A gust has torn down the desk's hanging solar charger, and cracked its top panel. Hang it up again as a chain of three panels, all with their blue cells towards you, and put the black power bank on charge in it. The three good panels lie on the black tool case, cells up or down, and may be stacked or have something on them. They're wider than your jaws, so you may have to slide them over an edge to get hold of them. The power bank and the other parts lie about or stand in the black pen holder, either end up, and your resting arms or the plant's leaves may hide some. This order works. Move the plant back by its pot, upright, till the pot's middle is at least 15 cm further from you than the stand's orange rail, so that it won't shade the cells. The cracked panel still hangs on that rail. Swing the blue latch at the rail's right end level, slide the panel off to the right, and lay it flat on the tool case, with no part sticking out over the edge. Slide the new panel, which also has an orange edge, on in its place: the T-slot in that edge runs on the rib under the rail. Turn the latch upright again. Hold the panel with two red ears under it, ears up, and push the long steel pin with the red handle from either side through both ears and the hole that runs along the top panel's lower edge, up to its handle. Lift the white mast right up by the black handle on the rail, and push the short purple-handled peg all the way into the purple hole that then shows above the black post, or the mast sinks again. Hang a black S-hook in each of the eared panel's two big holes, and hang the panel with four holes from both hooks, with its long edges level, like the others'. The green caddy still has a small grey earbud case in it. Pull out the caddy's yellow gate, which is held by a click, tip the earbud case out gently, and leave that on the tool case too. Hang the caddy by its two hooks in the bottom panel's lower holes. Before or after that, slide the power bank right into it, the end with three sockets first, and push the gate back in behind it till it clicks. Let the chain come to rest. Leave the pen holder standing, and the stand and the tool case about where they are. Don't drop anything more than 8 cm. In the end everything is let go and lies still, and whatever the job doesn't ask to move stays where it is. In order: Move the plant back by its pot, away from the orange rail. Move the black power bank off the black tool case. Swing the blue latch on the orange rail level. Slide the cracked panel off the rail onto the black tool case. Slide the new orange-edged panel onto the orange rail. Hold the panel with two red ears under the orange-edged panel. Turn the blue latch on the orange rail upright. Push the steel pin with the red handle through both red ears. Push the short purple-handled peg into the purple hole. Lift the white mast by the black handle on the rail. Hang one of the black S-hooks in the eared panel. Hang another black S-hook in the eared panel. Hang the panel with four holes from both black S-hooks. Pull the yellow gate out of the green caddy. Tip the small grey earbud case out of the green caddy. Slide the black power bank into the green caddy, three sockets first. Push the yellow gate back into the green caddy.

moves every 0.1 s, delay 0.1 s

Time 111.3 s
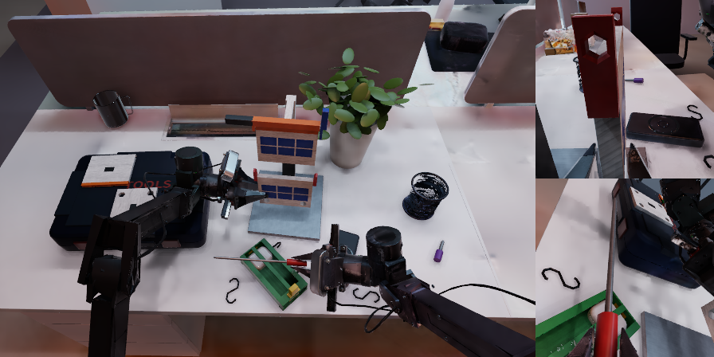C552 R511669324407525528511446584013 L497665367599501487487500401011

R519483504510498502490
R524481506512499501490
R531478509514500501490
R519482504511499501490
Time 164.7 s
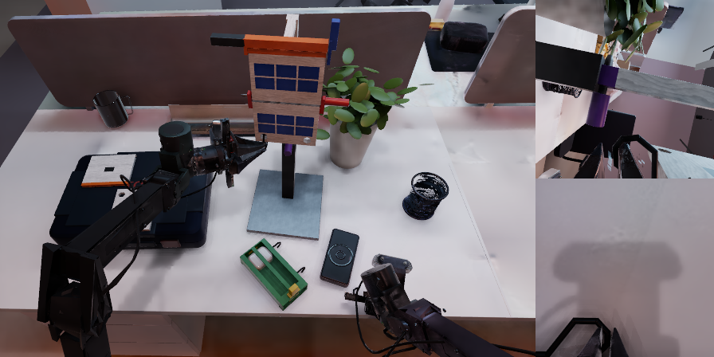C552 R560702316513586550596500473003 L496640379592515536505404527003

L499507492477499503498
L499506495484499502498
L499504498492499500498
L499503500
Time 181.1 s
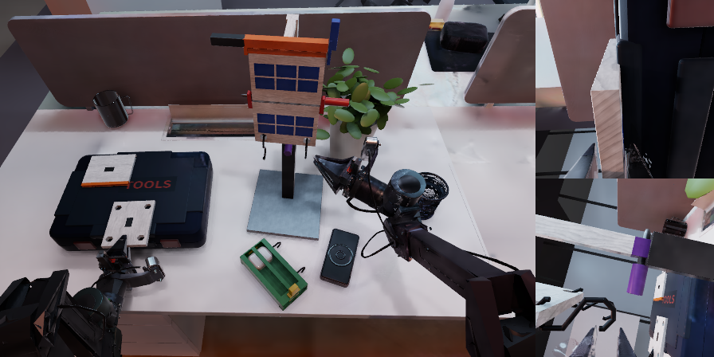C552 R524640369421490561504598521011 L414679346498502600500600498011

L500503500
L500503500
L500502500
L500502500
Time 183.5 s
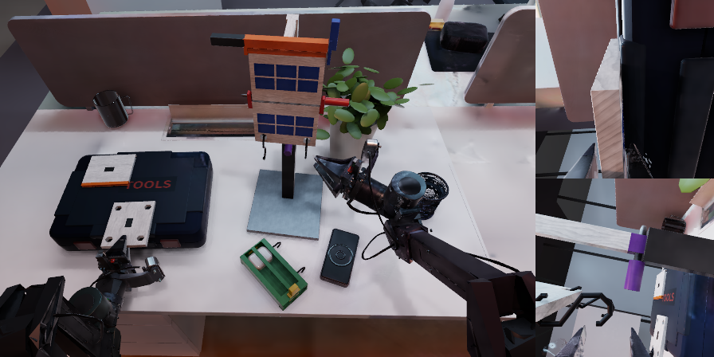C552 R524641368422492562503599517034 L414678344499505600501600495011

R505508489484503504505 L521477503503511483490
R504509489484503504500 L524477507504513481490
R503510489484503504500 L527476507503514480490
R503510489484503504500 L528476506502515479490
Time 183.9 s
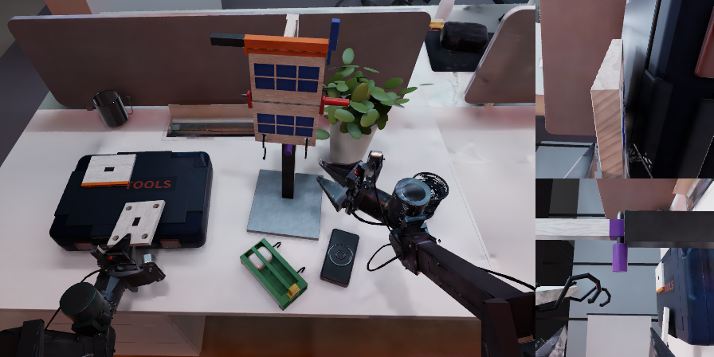C552 R526644363424499565498600499048 L420674344511509599521597489011

R504511489483503504500 L527476506502515479490
R504511489483504504500 L527476506501514480490
R504511488483504504500 L527476506501514480490
R504511488484504504500 L527476506500515481490
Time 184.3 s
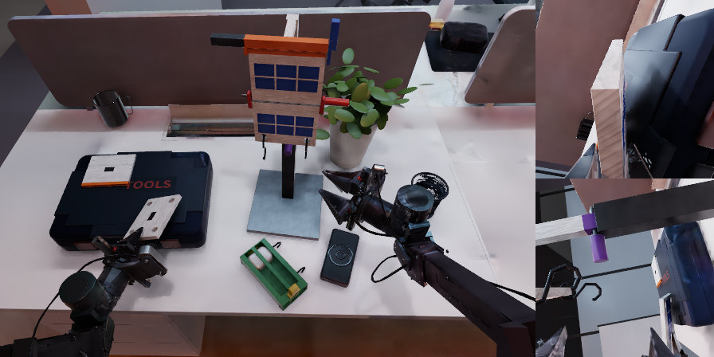C552 R527647358426507567491598480048 L428670345527510596542588479011

R504512488484504504500 L526475505499515481490
R503512488484504503500 L526475505498514481490
R503512488483504503500 L526474504498514482490
R504512487483504503500 L526474505498514482490
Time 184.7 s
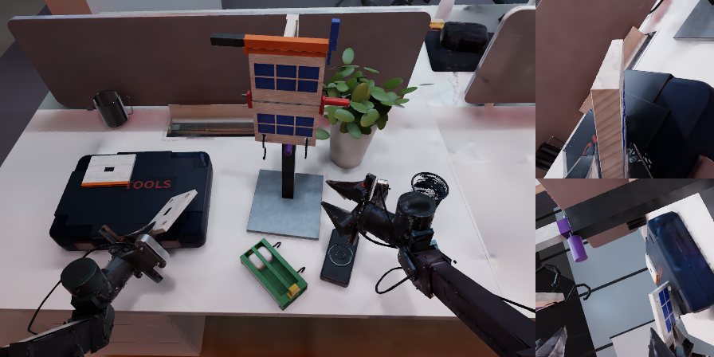C552 R529650353429516568485591462048 L436667347544511589557573463011

R504513487483505503500 L525473505498514483490
R504513487483505503500 L524472505497514483490
R504513486484505503500 L523471505497513484490
R504513486484505503500 L523470506497513485490
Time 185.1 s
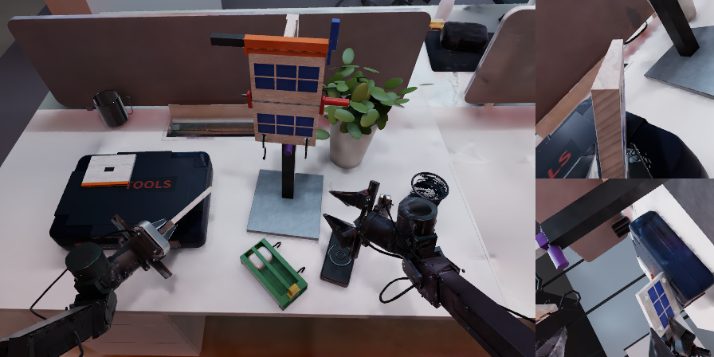C552 R530654348432527568477580445048 L446664348561512578564550442011

R504513486483505503500 L523470506497513485490
R504513486483505503500 L522471505496513485490
R504514486483506502500 L522471504496514486490
R504514485483506502500 L522471504495514487490
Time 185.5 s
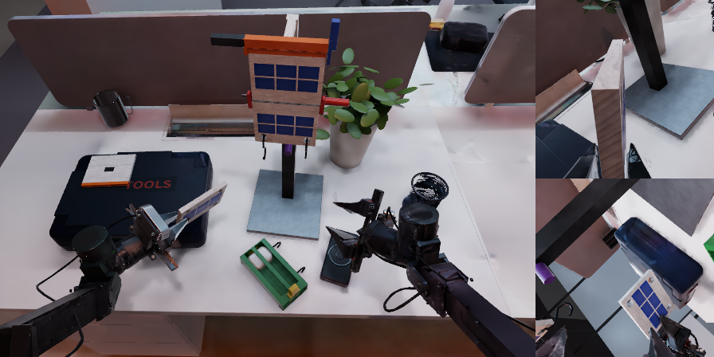C552 R531657343435535567471569434048 L452661350573511568563530428011

R505514485484506502500 L523472504495514487490
R505514485484506502500 L522472504494514488490
R504515485483506501500 L522472504494514489490
R504514484483507501500 L521472503493514489490
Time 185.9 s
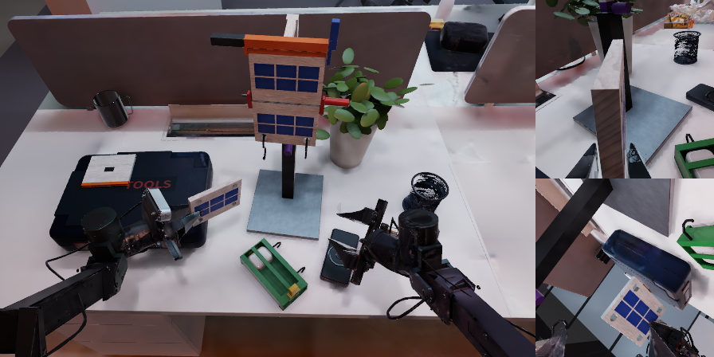C552 R533660338438545564463555425048 L460657352584510554553506416011

R505513484483507501500 L522474503492514489490
R505512485484507501500 L521474503492514490490
R505512485484507501500 L521474502492514491490
R504512484484507500500 L521474502492515492490
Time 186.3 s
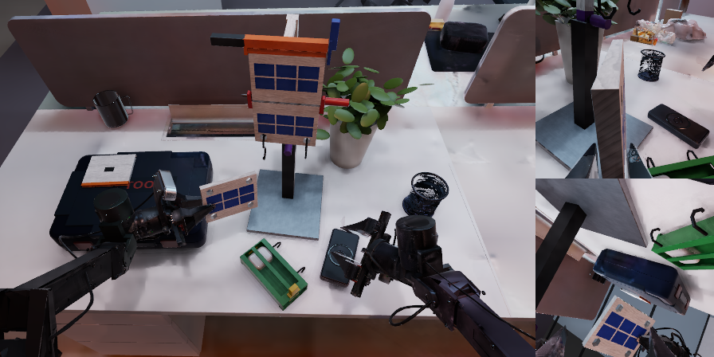C552 R534665332442556559456539419048 L468654354592508538539481410011

R505511484485508500500 L521474502492515492490
R505512484485508500500 L520475501491515493490
R505513484484508499500 L520475501491515494490
R505513483484508499500 L520476501491515495490
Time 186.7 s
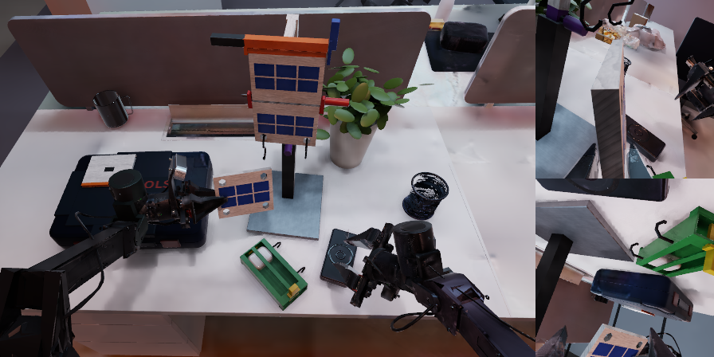C552 R535668327446565554448525418048 L475650355598506520521459411011

R506512482484508499500 L520477501490515495490
R506512482484509498500 L520477501490515496490
R506513482484509498500 L520477501491516496490
R505511486488507498500 L520479502497513497490
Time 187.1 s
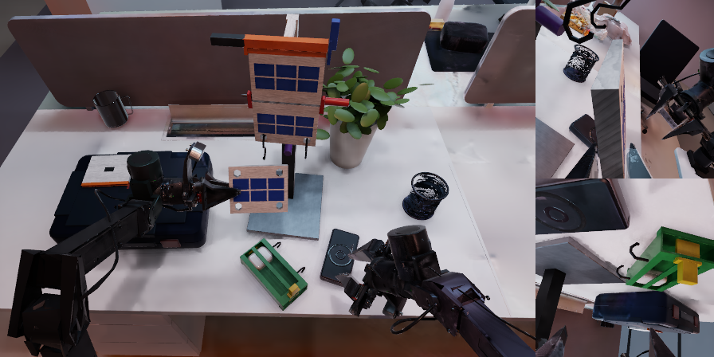C552 R537672321452575546440510421048 L483647357600503502503439421011

R504508489491505498500 L518482503503509498490
R503505492494503499500 L515483504507507498490
R502504494495503499500 L512484503508506498490
R502503495495502499500 L510485502508505499490
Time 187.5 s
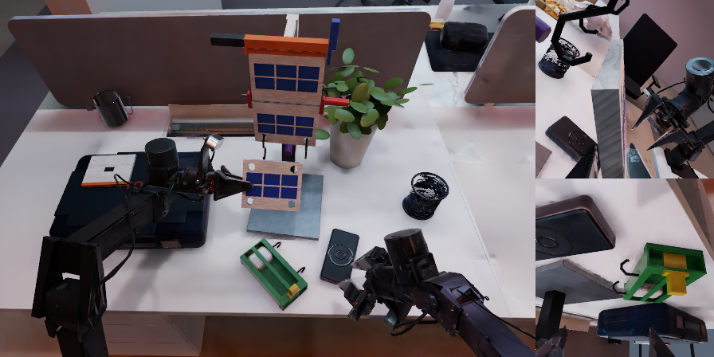C552 R538674317455579542436504423048 L490646359600502491495433426011

R502503494496502499500 L508484501508504499490
R502504495496502499500 L507484500508504498490
R502505495496502499500 L507485501509504498490
R502505494495501498500 L507484501509504498490
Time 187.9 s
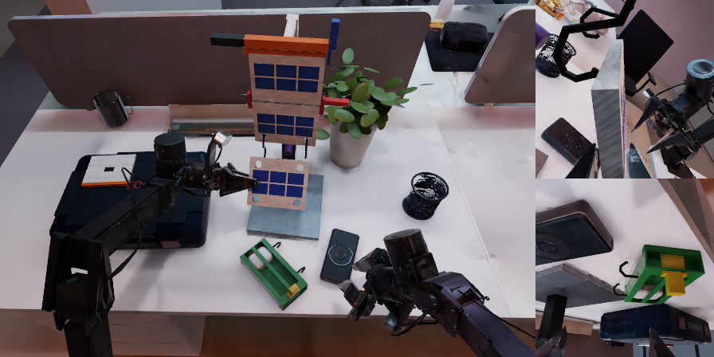C552 R538674317456580541434502425048 L493645361599502488493432427011

R502505494496501498500 L506484500509504498490
R501504496497501499500 L504485498509503498490
R501503497 L502485497510502497490
R501503497 L501484497510502497490
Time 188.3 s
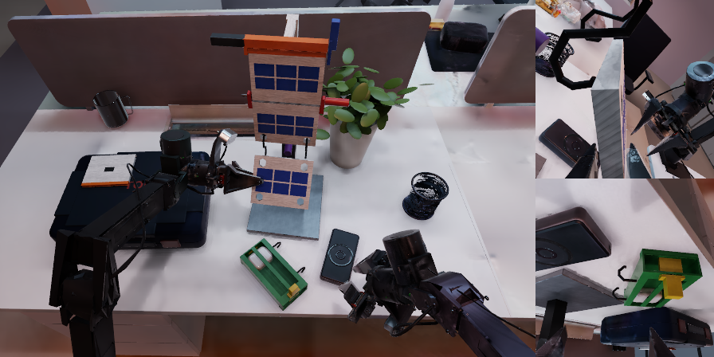C552 R538675316456581540433501426048 L495645361599502487492431428011

R501503497 L500484498510502497490
R501503497 L500485497509502498490
R501502498 L500486497509502498490
R501502499 L500488498508501498490
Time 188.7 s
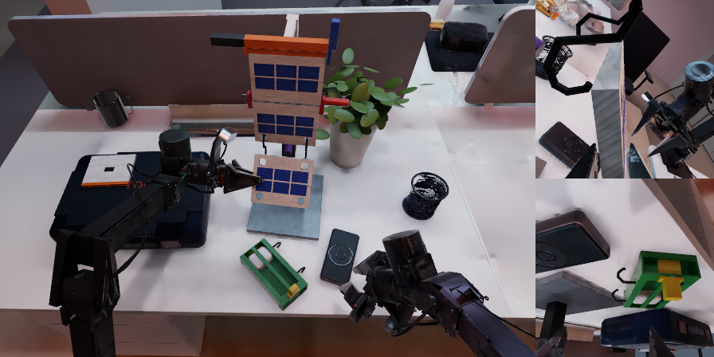C552 R538675315457581539433500426048 L495644361599502486491433426011

L500490498506501499490
L500493498503501499490
L500497499
hold
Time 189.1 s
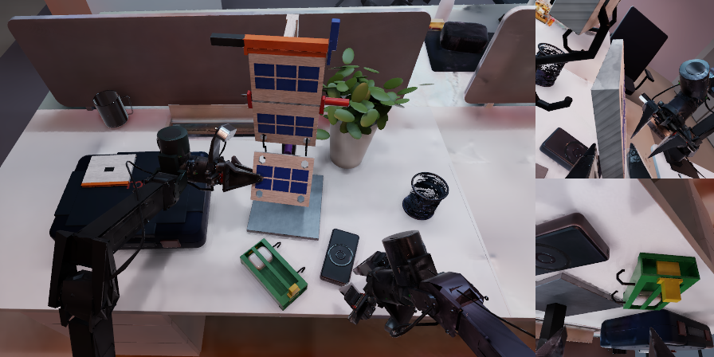C552 R538676315457582538433500426048 L495642361599501485488437423011

hold
hold
hold
hold
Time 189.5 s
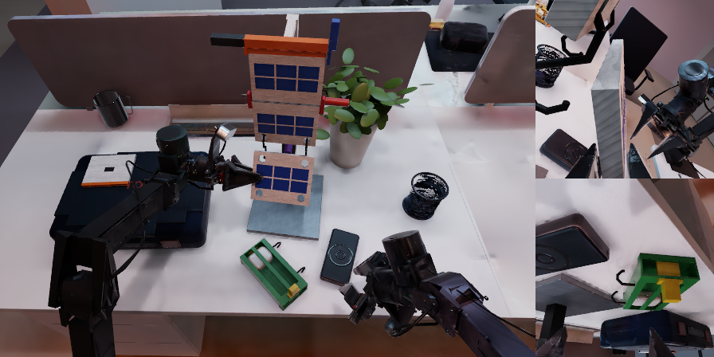C552 R538676315457582538433500426048 L495641361599501485488438423011

L501503503501497500490
L502505505503495500490
L503505508504493499490
L503504508504493499490
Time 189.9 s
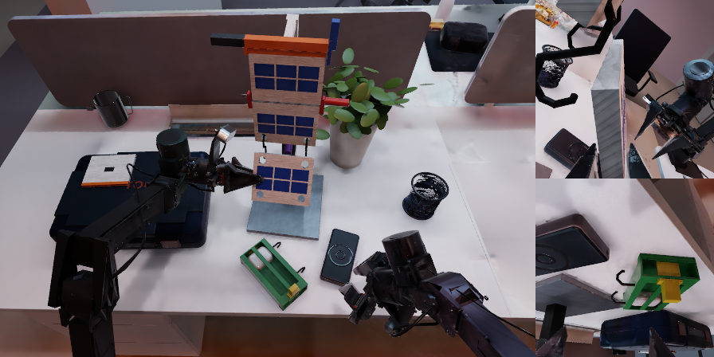C552 R538676315457582538433500426048 L495643361599501487490439421011

L502504509503495499490
L502506511501497500490
L502508513
L501509514
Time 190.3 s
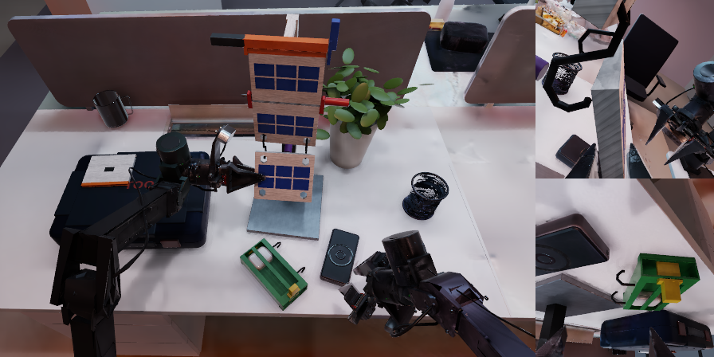C552 R538676315457582538433500426048 L496644363600500491493442419011

L501509513501498500490
L501509513503498500490
L501509514508498499490
L500508514511498499490
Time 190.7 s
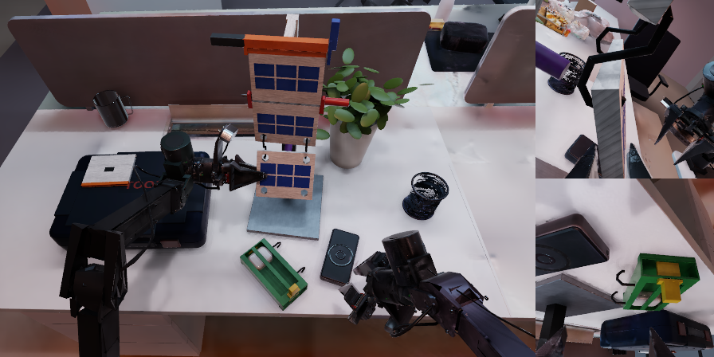C552 R538676315457582538433500426048 L497647367600500491493443418011

L500507514516499499490
L500506513521499499490
L499506512520500499490
L499506511517500499490
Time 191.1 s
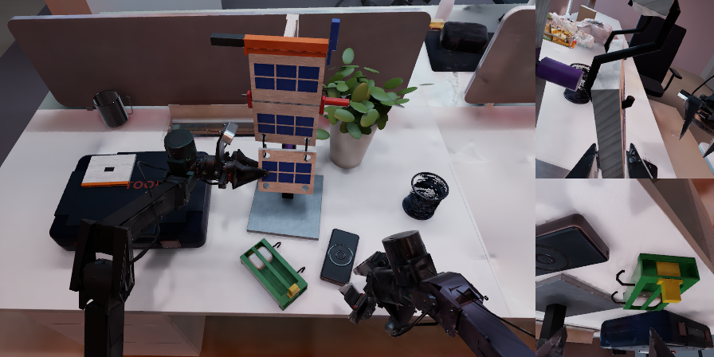C552 R538676315457582538433500426048 L498648370600500491491462408011

L499505509512500499490
L499504509512501499490
L499504510514501499490
L499504509512500500490
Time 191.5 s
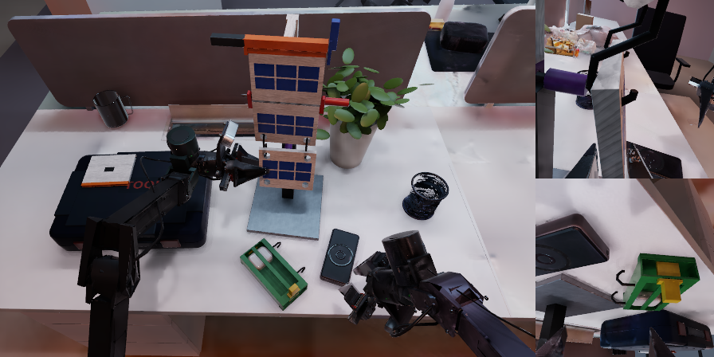C552 R538676315457582538433500426048 L498649373599499488488479403011

L499505505513501499490
L499506502517502498490
L499505502513502499490
L499502503507500500490
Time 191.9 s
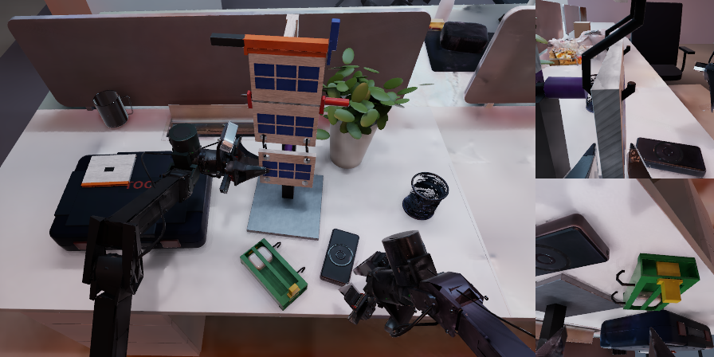C552 R538676315457582538433500426048 L498650374599499486486497401011

L499502503
L499503502
L498501502
L498501503
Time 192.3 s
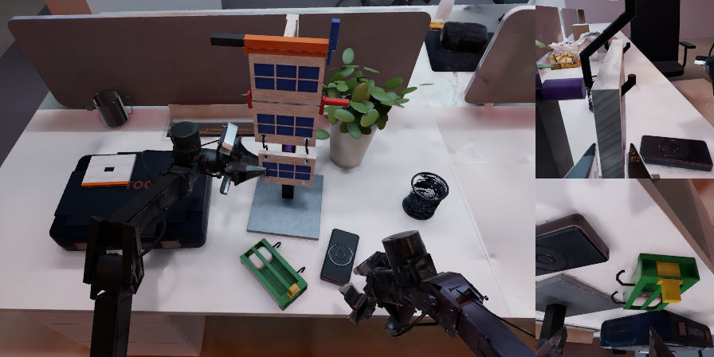C552 R538676315457582538433500426048 L498650374599499485485501401011

L499501502
hold
hold
hold
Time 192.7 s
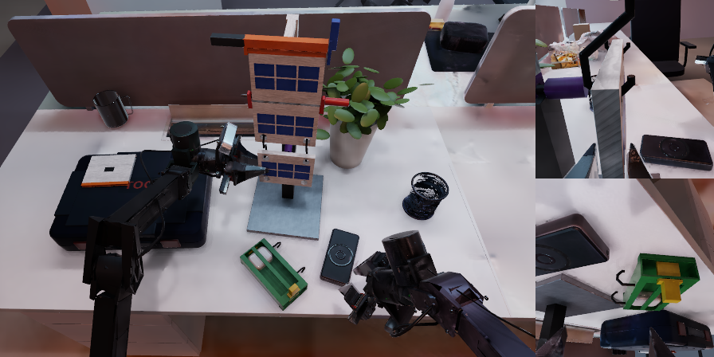C552 R538676315457582538433500426048 L498650374599500485485501401011

hold
L500501501499500500540
L500501501499500500540
L500501500500500500540
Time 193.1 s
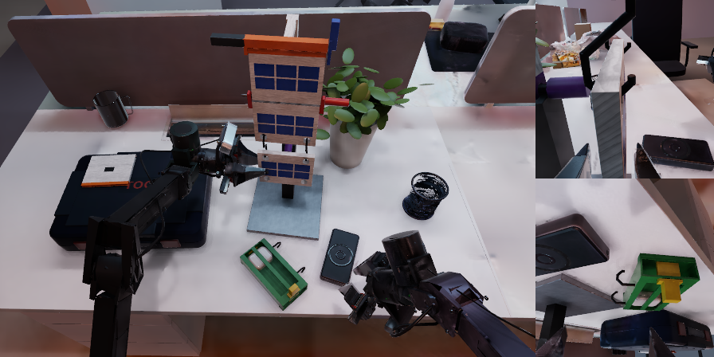C552 R538676315457582538433500426048 L498650374599500486486501401029

L500501500500500500540
L486501502500493500534
L471501505500486500520
L468498505498484500506
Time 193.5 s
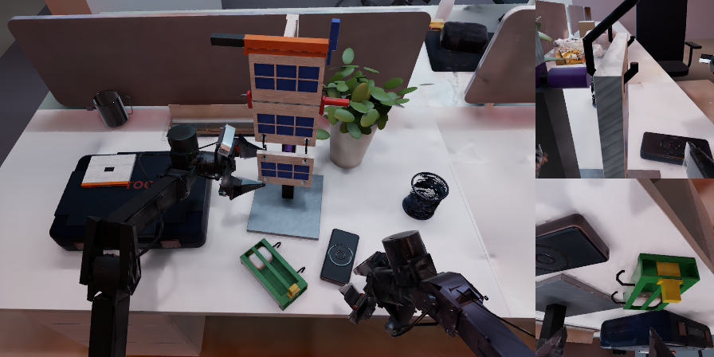C552 R538676315457582538433500426048 L495652374600500491491498400084

L475496502495485500500
L492500495488490500500
L501503492483493500500
L504505490480494500500
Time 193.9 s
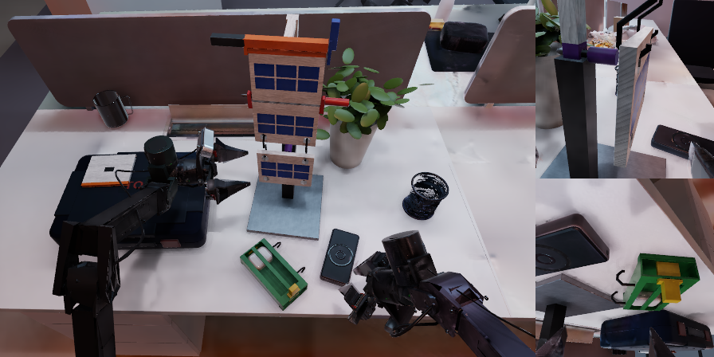C552 R538676315457582538433500426048 L486652375599502510510486402087

L505506489479494500500
L505506490478494501500
L505506490478493501500
L505507489478493501500
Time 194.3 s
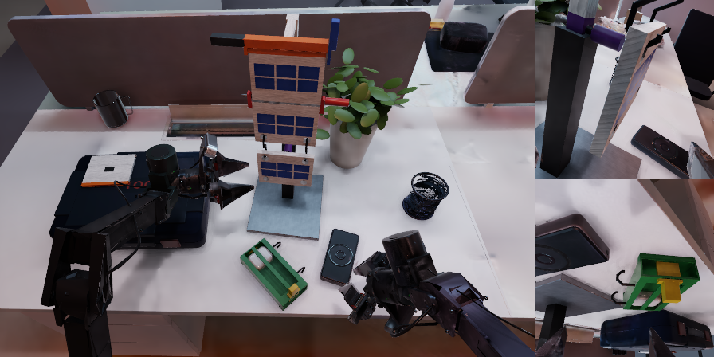C552 R538676315457582538433500426048 L487655372598507516518463409087

L505508489478494501500
L505508489478494501500
L505508489478494502500
L505508489478493502500
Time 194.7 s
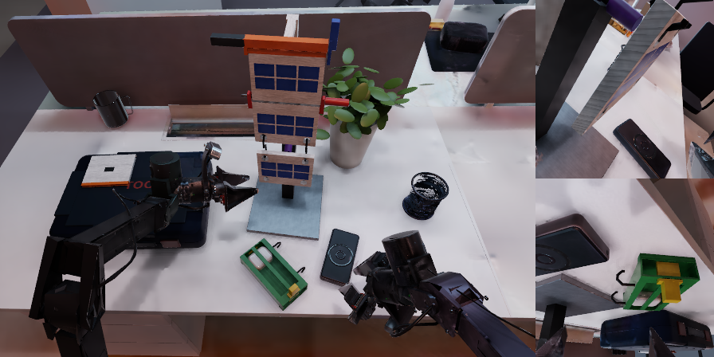C552 R538676315457582538433500426048 L489658368596515522527441424087

L504509488478493502500
L504509488478493503500
L505509488478494503500
L505509488478494503500
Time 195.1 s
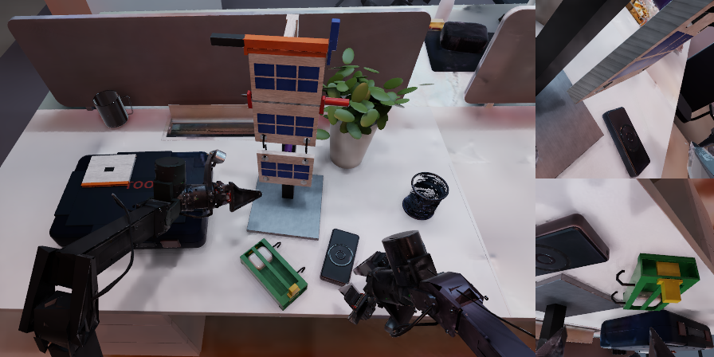C552 R538676315457582538433500426048 L490661364593526525536424445087

L505510487478493503500
L504510487479493504500
L504509487479493505500
L504509487479493505500
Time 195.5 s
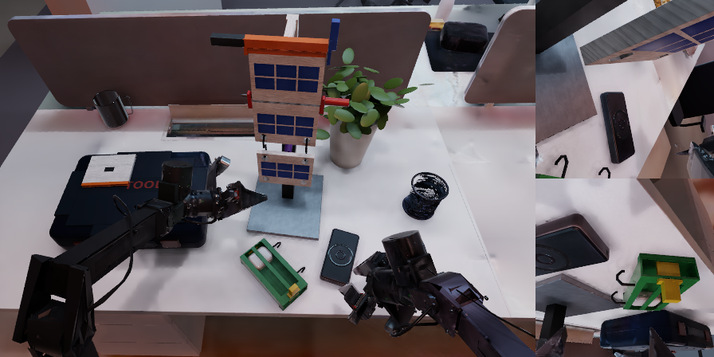C552 R538676315457582538433500426048 L491665360589538525545416471087

L505508487479493505500
L505508487479492506500
L504509486479492507500
L504509486480492507500
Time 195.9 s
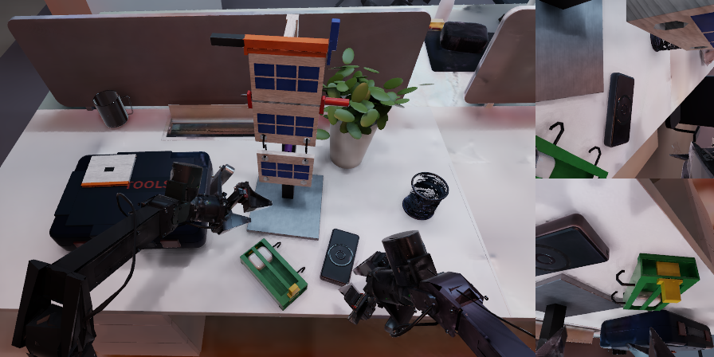C552 R538676315457582538433500426048 L492669355582552522554416498087

L504509486480492508500
R485503498 L504508487482493507500
R470506497500502500500 L503508489485494506500
R464508497500504500500 L502510489486495506500
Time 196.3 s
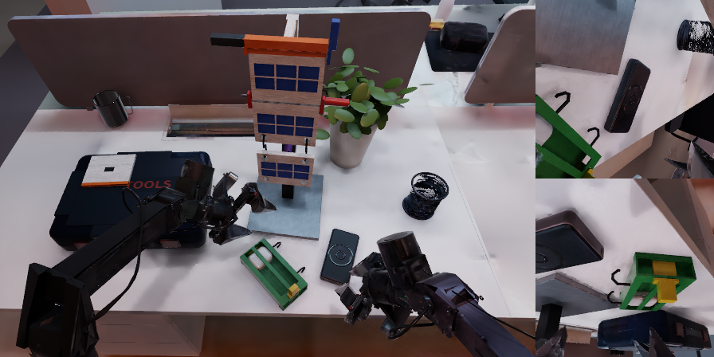C552 R534677314456582538434499425048 L493672351575564517561424520087

R479505501500504500500 L502507493490497505500
R480504501500504500500 L502506492490497505500
R473505500501505499500 L502508491489496506500
R464505499501504500500 L503509489488495507500
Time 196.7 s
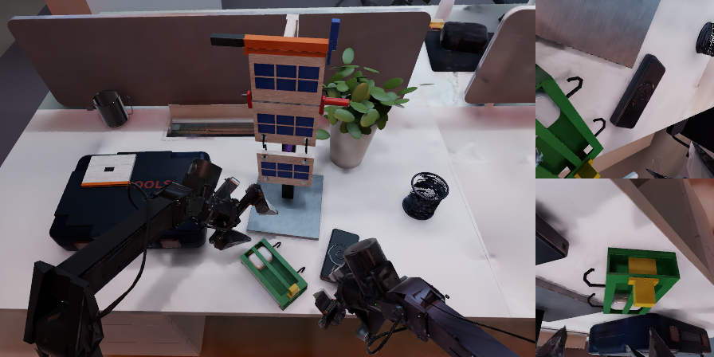C552 R524680313458583538432499427048 L494674348569571512565432533087

R478502502501504500500 L502507492491496505500
R493499504502504500500 L502508491489495507500
R501497504502503500500 L503510488485494510500
R501498503 L504513483483493513500
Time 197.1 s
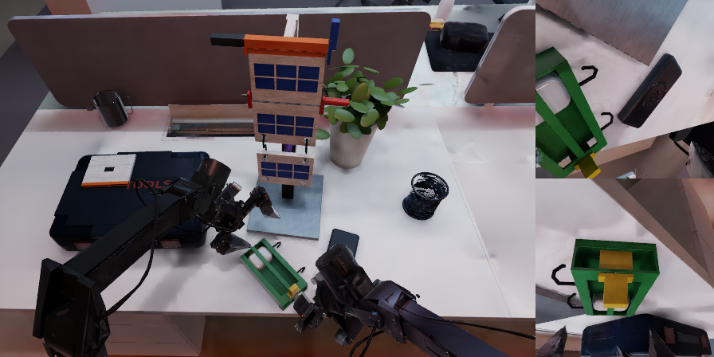C552 R516681313459582539430499428048 L494676346562578507569442544087

R500498502 L503514482482492514500
R501498502 L502514482483492516500
R501499501 L502514482483492516500
R500499501 L501513482485493516500
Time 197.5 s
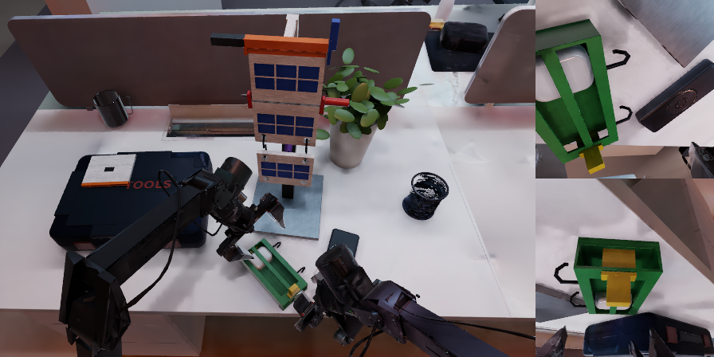C552 R516681313459582540430499429048 L496679340546589496573465559087

L499511483487493515500
L499509485490495513500
L498506490493497508500
L498506492494497507500
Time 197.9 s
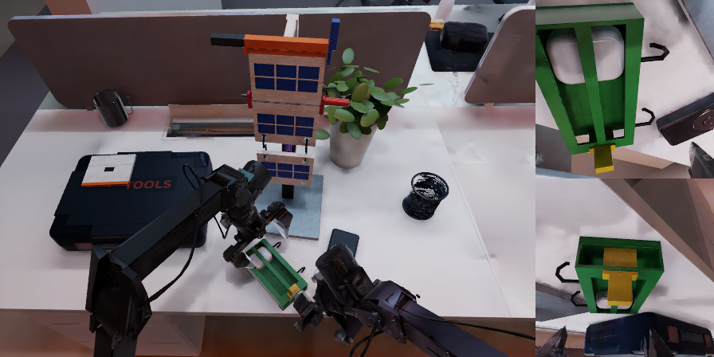C552 R516681314459582540429500429048 L497682336531594488573485567087

L499506492495497508500
L500507489494497509500
L500507488493497510500
L498506490494497509500
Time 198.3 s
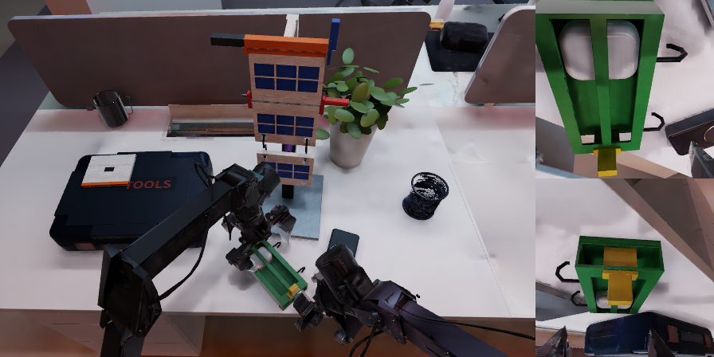C552 R516681314459582540429500429048 L497684334523596484572494570087

L497504492496499506500
L498502494497499503500
L498502496
L499502496
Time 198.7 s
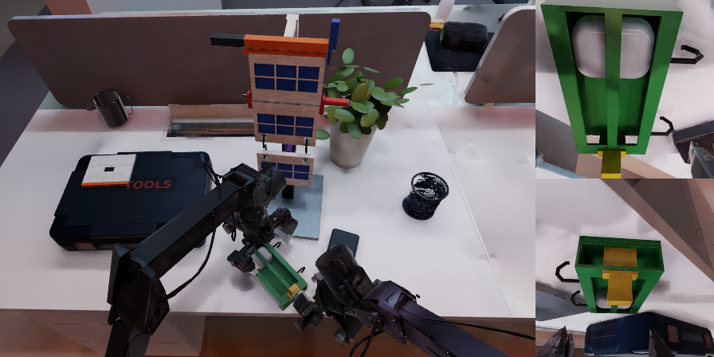C552 R516681314459582540429500429048 L497684333519597482571499571087

L499502496
L499502496
L499502497
L499501498
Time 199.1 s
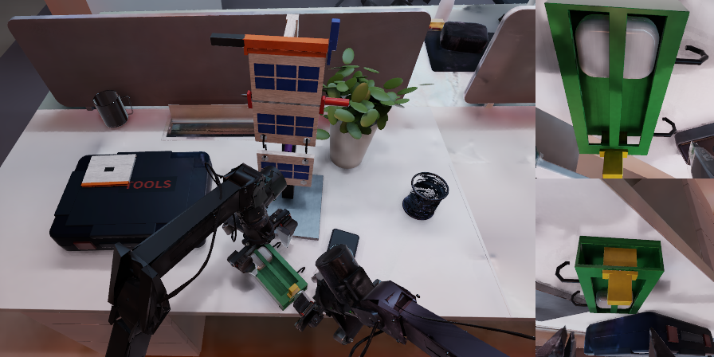C552 R516681314459582540429500429048 L497685332518597481570501571087

hold
hold
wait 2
R496508503 L501511499
R493515506 L501519499
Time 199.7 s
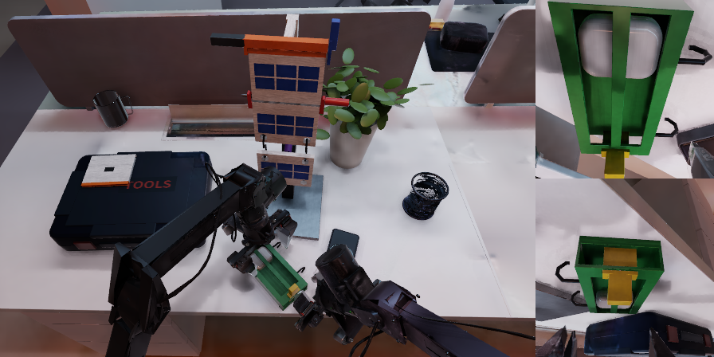C552 R516681314459582541429500429048 L496686331517596480570503571087

R493519506499501500500 L502520501502500500500
R495517505 L503516503
R496513504 L503512503
R498509502 L502506503
